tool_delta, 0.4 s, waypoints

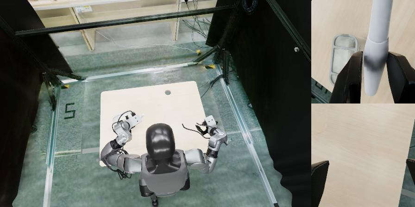R 267 1051 405, -38 60 70, 89 3 46, 82. L -160 1016 397, 25 83 50, 49 33 -80, 23. Camera 1263, -2 89 46, 100 2 0

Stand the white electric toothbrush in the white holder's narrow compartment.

R500500500 L501478503511514472486
